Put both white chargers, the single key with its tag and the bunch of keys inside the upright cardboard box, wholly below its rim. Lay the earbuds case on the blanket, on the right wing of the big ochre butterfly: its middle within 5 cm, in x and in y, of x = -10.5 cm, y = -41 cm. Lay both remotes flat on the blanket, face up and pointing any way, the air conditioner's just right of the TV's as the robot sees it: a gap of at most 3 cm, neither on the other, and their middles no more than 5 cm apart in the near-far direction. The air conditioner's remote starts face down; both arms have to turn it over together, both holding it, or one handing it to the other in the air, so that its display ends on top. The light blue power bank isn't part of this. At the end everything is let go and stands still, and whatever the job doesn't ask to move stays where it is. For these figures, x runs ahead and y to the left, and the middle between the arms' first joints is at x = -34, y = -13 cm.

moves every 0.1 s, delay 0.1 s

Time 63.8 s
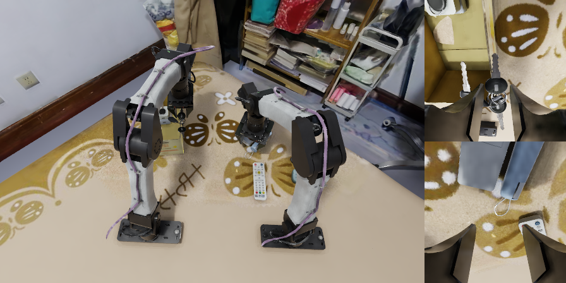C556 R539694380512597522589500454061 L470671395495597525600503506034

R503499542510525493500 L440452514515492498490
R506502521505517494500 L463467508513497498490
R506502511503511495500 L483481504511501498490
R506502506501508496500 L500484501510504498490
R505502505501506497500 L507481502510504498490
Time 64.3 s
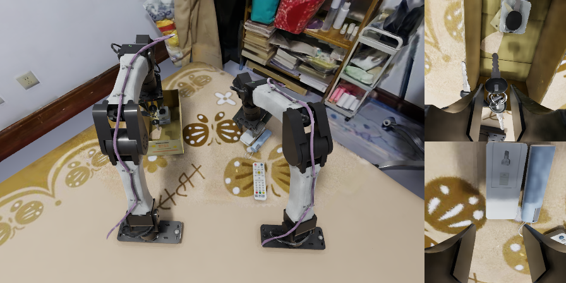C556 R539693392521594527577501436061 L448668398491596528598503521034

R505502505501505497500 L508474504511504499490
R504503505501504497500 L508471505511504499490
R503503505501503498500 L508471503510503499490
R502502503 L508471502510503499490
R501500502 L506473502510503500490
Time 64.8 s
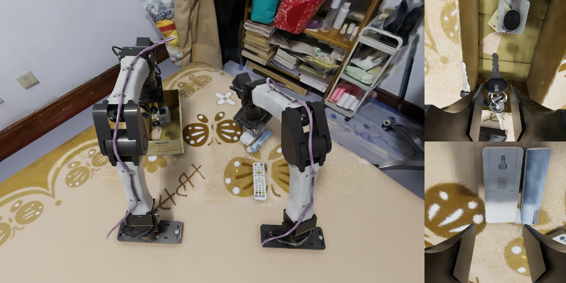C556 R539693393524593527574500433061 L448669398493595529598502519034

L504479503508502500490
L504489503504502500490
L503498503
L501501502
L500502502
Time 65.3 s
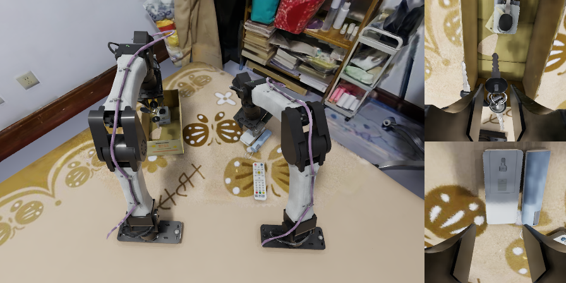C556 R540693394524593527574501432061 L450662399494593537599500517034

L500503501
L500503501
L500503501
L500504501
L500505500
L500505499
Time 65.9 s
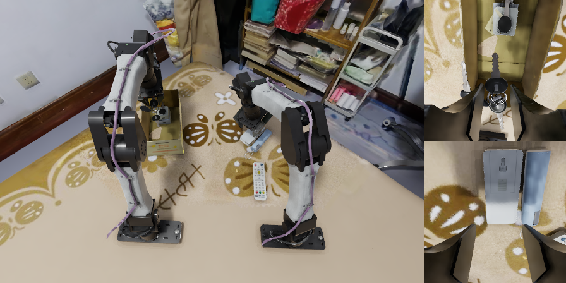C556 R540693394524593527574501432061 L450661399494592538599500517034

L500504499
L500502499
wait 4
R502507500499501500500 L500510499
R503514501 L500520499
R503517501 L500536499
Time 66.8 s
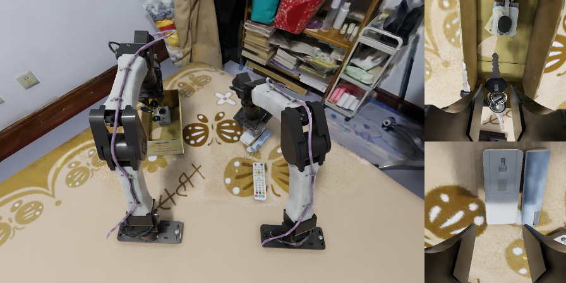C556 R540694394525593527574500432061 L450663399494593537599500517034

R502518502 L500545500
R502517502 L501545503504499500490
R502516503 L501541507507499500490
R502516503 L501539508508499500490
R502516503 L500536508509499500490
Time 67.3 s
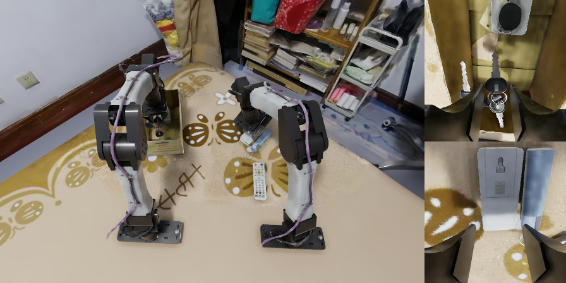C556 R540699393525593525574498433061 L450684396494595529599501516034

R502517503 L500534507509499500490
R502517504 L501534506508499500490
R502517503 L501527507507499500490
R502516503 L500523508507499500490
R502512503 L500515508505499500490
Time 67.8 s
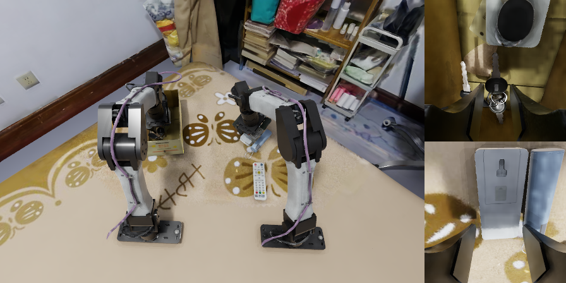C556 R540703393525593525574498432061 L451697395494594533599501516034

R502508503 L499512504503499500490
R502506503 L499508502
R502505502 L500506500
R502505501 L500507498
R502505501 L499507497
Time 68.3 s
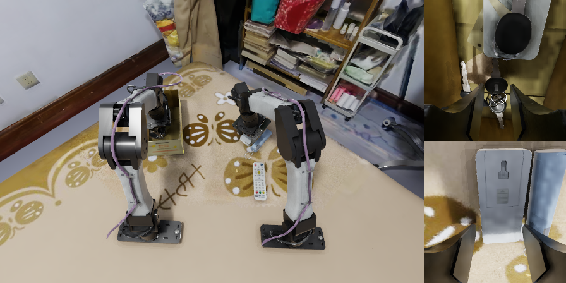C556 R540705393525593525574498432061 L451699397494593536599500516034

R502504501 L500505497
R501502501 L500503499
hold
hold
hold
